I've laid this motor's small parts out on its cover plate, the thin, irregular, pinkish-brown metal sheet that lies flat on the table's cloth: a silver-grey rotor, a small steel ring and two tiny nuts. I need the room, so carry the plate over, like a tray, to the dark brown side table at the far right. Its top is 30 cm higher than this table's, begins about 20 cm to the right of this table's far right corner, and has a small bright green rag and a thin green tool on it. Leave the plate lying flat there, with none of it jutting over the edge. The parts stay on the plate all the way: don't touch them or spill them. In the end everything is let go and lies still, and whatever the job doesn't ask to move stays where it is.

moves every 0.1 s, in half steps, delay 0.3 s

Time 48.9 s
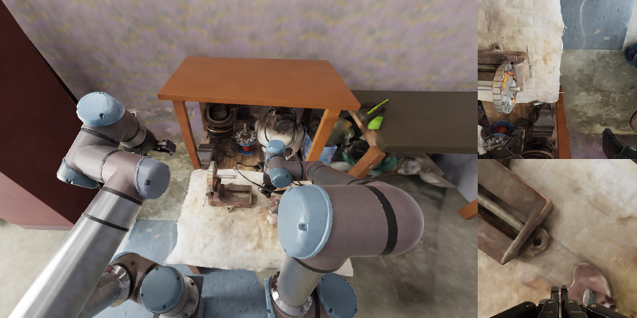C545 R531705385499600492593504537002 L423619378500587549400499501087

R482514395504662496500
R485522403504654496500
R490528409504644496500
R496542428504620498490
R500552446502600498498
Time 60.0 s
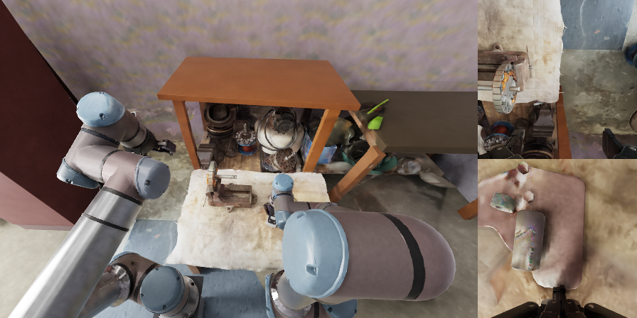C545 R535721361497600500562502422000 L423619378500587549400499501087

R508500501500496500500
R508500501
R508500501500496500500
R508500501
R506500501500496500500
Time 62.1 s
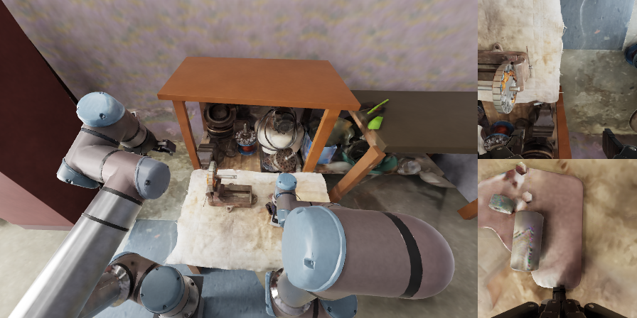C545 R538721362497600500567502426000 L423619378500587549400499501087

R504500502
R506500501500494500500
R506500501500494500500
R506500501500494500500
R506500501500494500500
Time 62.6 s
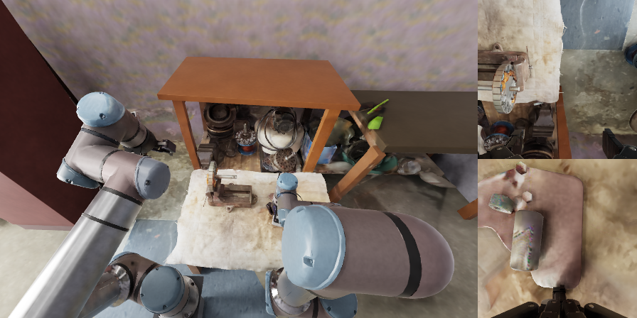C545 R539721363497600499570502428000 L423619378500587549400499501087

R506500503500494500500
R504500502
R504500504500494500500
R506500503502494500500
R504500504502494500500
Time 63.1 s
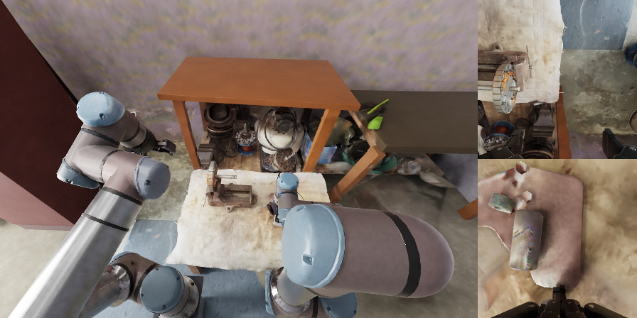C545 R540721363497600499572502431000 L423619378500587549400499501087

R506500503502494500500
R506500501500494500500
R506500501
R506500501500494500500
R506500501500494500500
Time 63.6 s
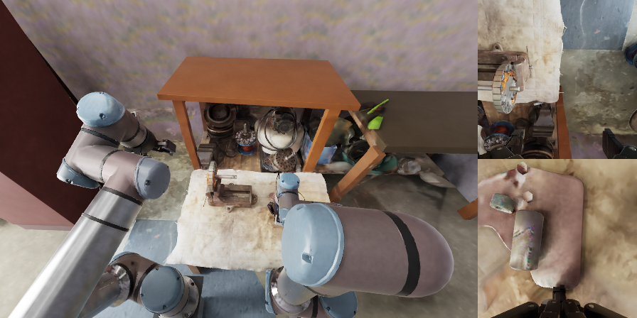C545 R541721363497600500574502433000 L423619378500587549400499501087

R504500502500494500500
R506500503500494500500
R506500503500494500500
R506500503500494500500
R506500503500494500500
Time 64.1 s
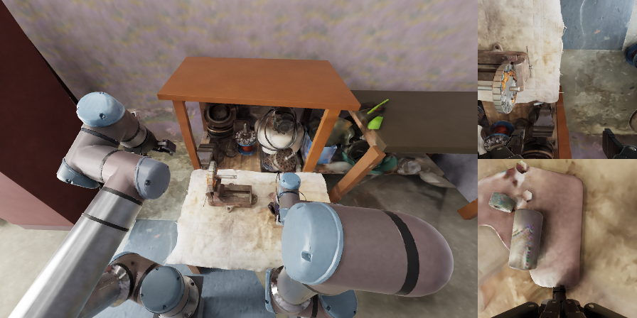C545 R542722363497600500576502435000 L423619378500587549400499501087

R506500503500494500500
R504500502500494500500
R506500503500494500500
R506500503500494500500
R504500504
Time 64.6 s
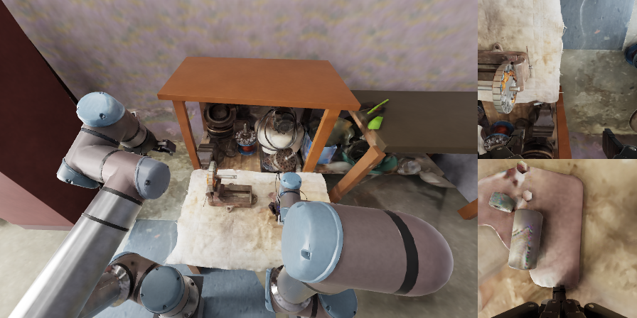C545 R543721364497600499578502437000 L423619378500587549400499501087

R506500503502494500500
R506500503502494500500
R506500501502494500500
R506500501500494500500
R506500499500494500500
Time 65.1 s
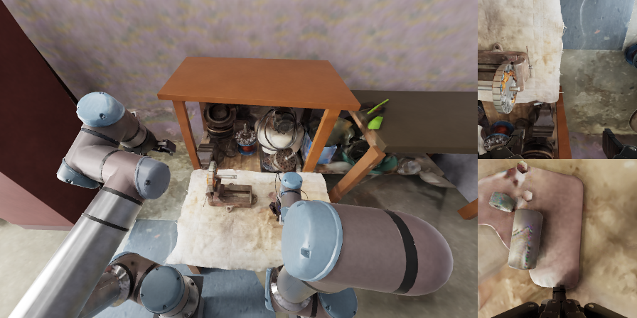C545 R544721364497600500580502440000 L423619378500587549400499501087

R504500500
R504500500500494500500
R506500501500494500500
R506500501500494500500
R506500501500494500500
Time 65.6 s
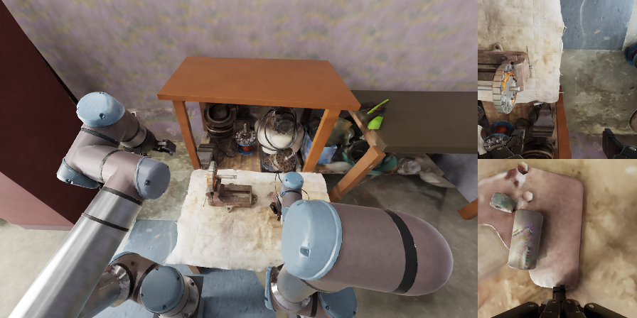C545 R545721364497600500582502442000 L423619378500587549400499501087

R506500501500494500500
R506500501
R506500501500494500500
R506500501500494500500
R506500501500494500500
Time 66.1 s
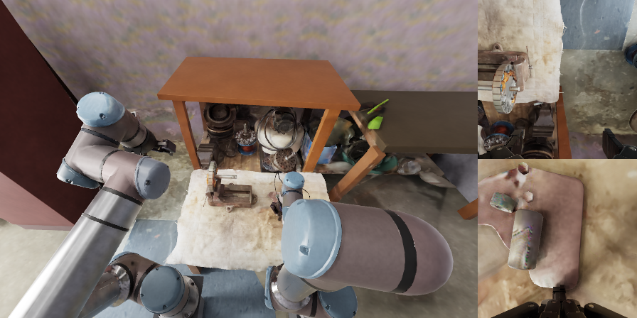C545 R546721365497600500583503445000 L423619378500587549400499501087

R504500502
hold
hold
hold
hold
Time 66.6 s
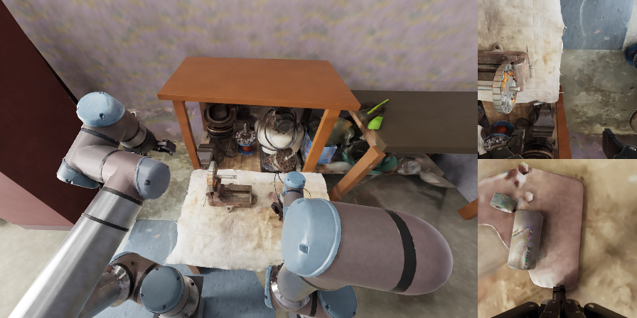C545 R547721365497600500585503447000 L423619378500587549400499501087

R502500500
R504500502500498500500
R504500502
R504500502500496500500
R506500501
R506500501500496500500
R506500501500494500500
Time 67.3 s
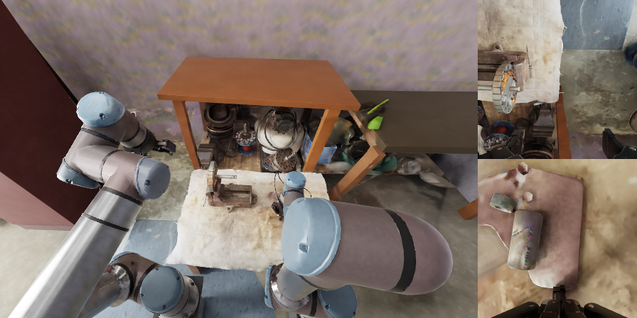C545 R547721365497600500585503448000 L423619378500587549400499501087

R506500501
R506500501
R506500501500496500500
R506500501
R506500501500496500500
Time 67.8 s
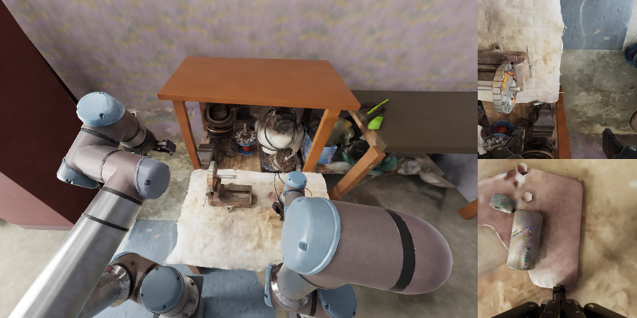C545 R548721365497600500587503450000 L423619378500587549400499501087

R506500501
R506500501500494500500
R506500501
R506500501
R506500503500496500500
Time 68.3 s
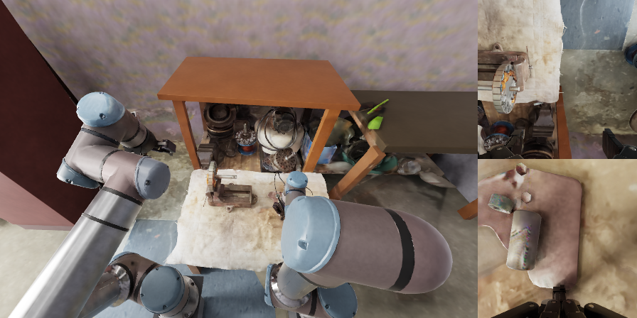C545 R549721365497600500588503452000 L423619378500587549400499501087

R506500501
R506500503500496500500
R506500503500494500500
R506500501
R506500501
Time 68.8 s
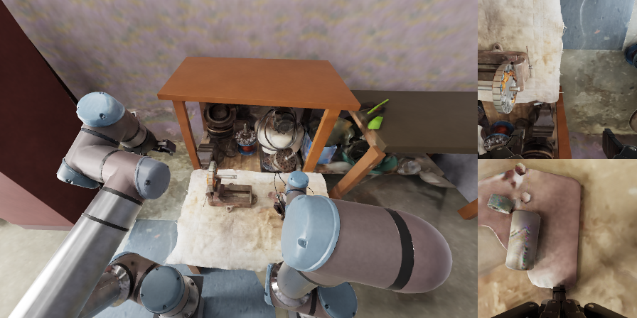C545 R550721365497600500589503454000 L423619378500587549400499501087

R506502501500496500500
R506502501
R506502501500496500500
R506500501
R506500501500496500500
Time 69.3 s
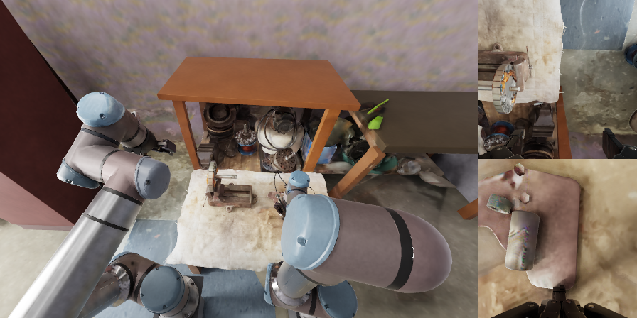C545 R551721366497600500590503456000 L423619378500587549400499501087

R506502501500496500500
R506502501500494500500
R506502501
R506502501
R506500501500496500500
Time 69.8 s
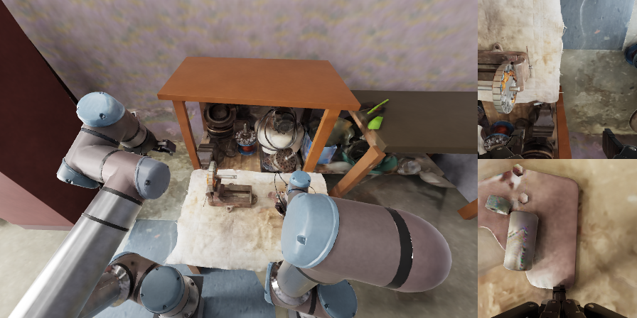C545 R552721366497600500591503458000 L423619378500587549400499501087

R506500501
R506500501500496500500
R506500501
R506500501500496500500
R506500501500494500500
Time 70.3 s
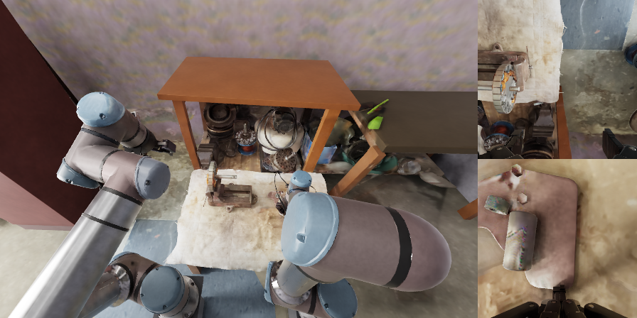C545 R553721366497600500592503460000 L423619378500587549400499501087

R506500501
R506500501
R504500502
hold
hold
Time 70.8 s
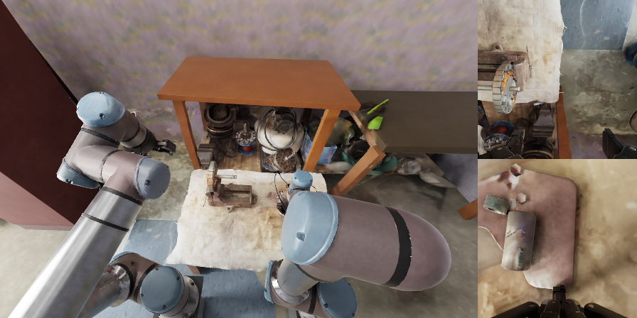C545 R554721366497600500593503462000 L423619378500587549400499501087

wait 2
R500498500
hold
R498486496500504500500
R495476494500508500500
R489452495500520498514
R485434496500532498509
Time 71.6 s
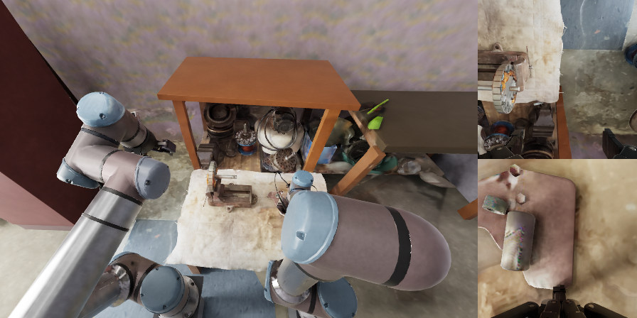C545 R554721366497600500593503463000 L423619378500587549400499501087

R474428505500548498520
R465430514500562498520
R453448531500574500527
R443466545498582500523
R434482556498588500533
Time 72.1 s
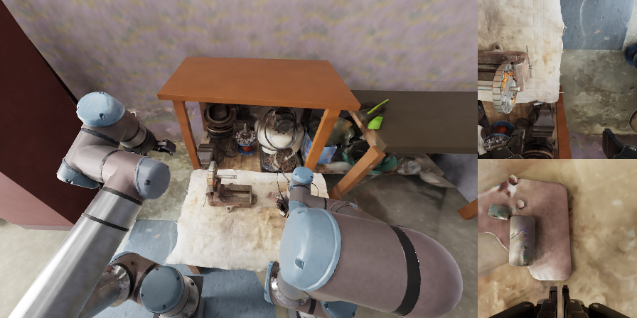C545 R552713366498600500586502449011 L423619378500587549400499501087

R427494563498592500528
R430506560498586498530
R436514558498580498524
R453530546498562498518
R470544534498544500512
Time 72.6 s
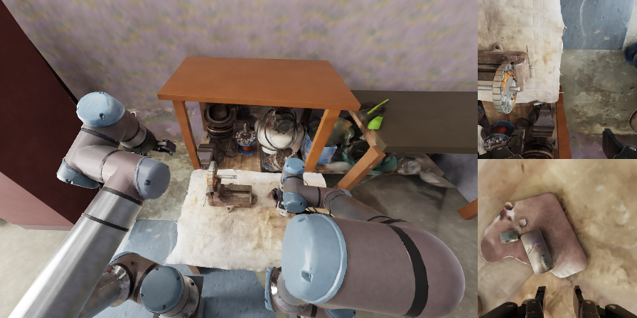C545 R543709373498600500556501417042 L423619378500587549400499501087

R484552522500528500507
R495556513500514500500
R499548508500508500500
R500540502
R500526500
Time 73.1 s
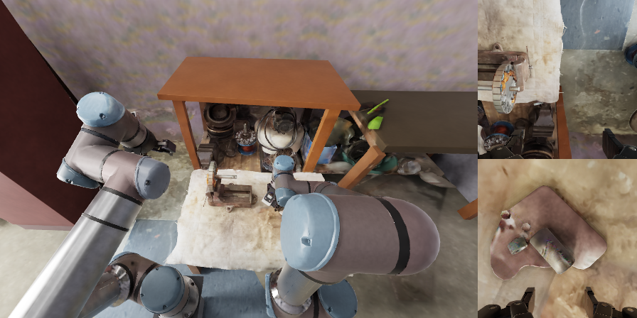C545 R538714380498600500532501405060 L423619378500587549400499501087

R500516498
R500510498
R500506496
R500504496
R500504498
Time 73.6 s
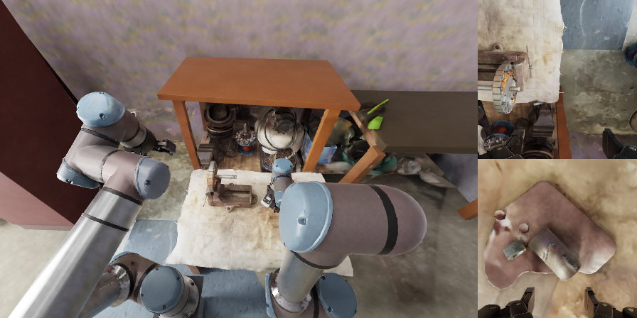C545 R538719380498600500531501405060 L423619378500587549400499501087

R500502498
hold
hold
hold
hold
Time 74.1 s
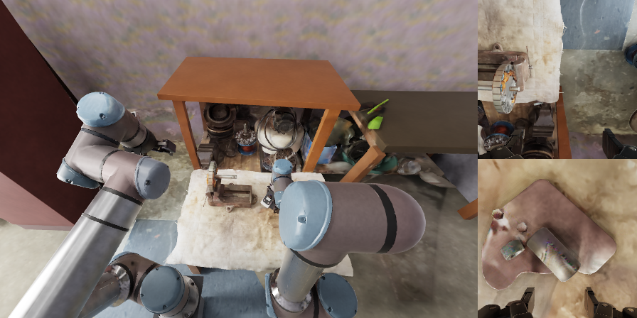C545 R538720380498600500530500405060 L423619378500587549400499501087

R500500502
R500502502
R500504502
R500506502
R500506502
R500508502
R500508502
R500508500
R500508500
R500508500
R500508500
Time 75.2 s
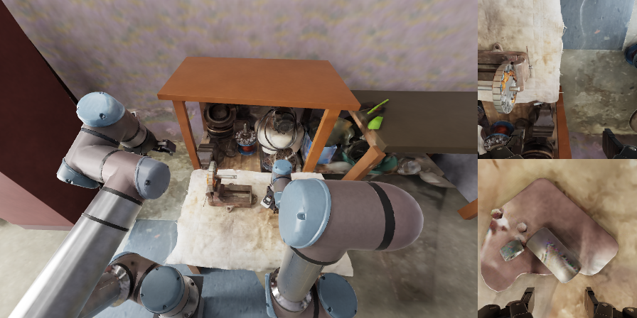C545 R538721380498600500530500405060 L423619378500587549400499501087

R500506500
R500506500
R500504500
R500504500
R500504500
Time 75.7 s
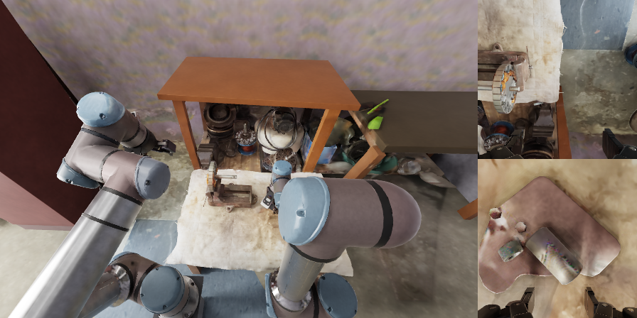C545 R538722380498600500530500405060 L423619378500587549400499501087

hold
R500504500
hold
hold
R500502500
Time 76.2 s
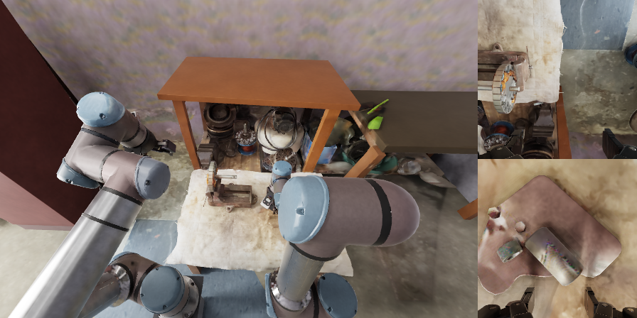C545 R538722380498600500530500405060 L423619378500587549400499501087

hold
R500502500
hold
R500504500
R500500500
hold
R500498498
R500496498
R500494498
R500492498
R500492500
R500494502
R500498502
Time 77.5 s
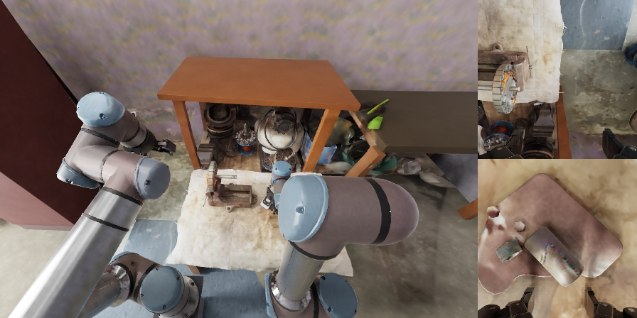C545 R538723380498600499530500405060 L423619378500587549400499501087

R500500504
hold
hold
hold
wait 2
R502500502
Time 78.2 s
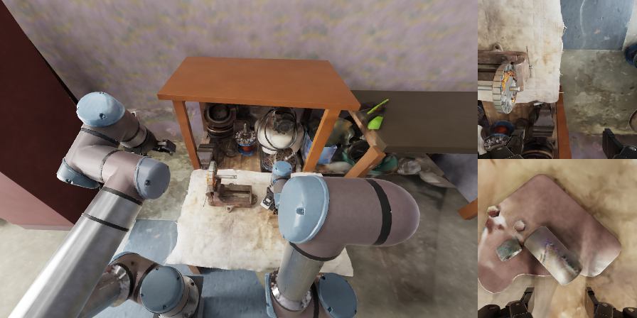C545 R538722380498600500530500405060 L423619378500587549400499501087

R504500502
R506500501
R506500501
R506500501
R506500501
R506500501
R506500499
R506500499
R506500501
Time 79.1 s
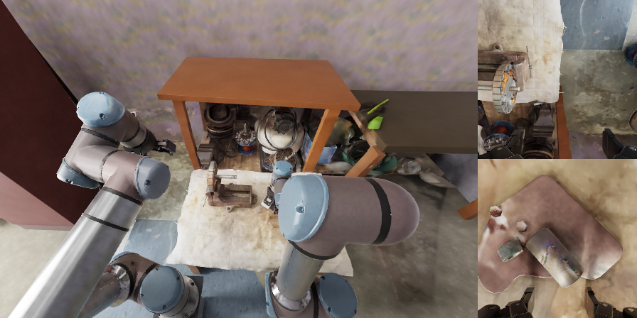C545 R539722380498600500530500405060 L423619378500587549400499501087

R506500501
R506500499
R506500499
R506500501
R506500501
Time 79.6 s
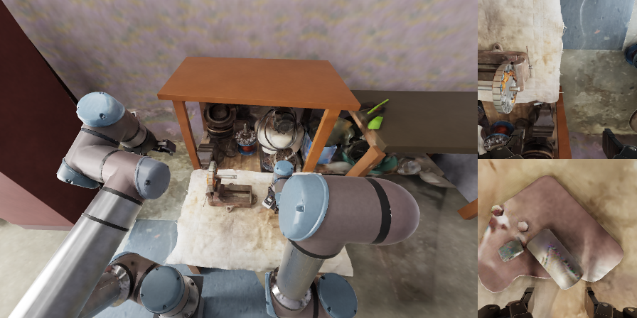C545 R540722381498600500530500405060 L423619378500587549400499501087

R506500499
R506500499
R506500499
R506500501
R506500499
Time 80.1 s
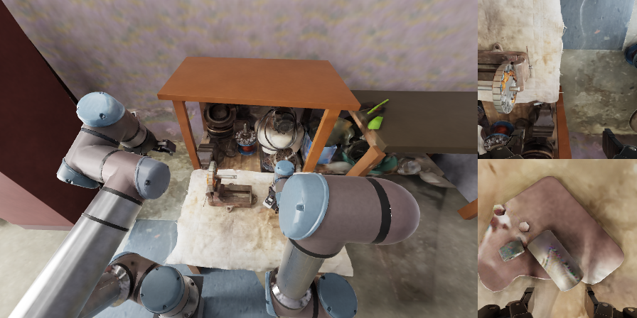C545 R541722381498600500530500405060 L423619378500587549400499501087

R506500499
R506500501
R506500501
R506500501
R508500501
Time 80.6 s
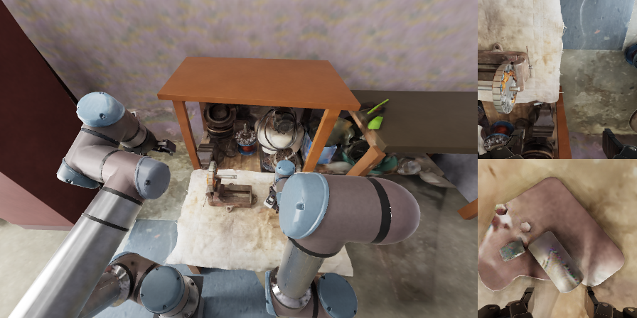C545 R542722381498600500530500405060 L423619378500587549400499501087

R508500501
R506500499
R506500499
R506500499
R508500499
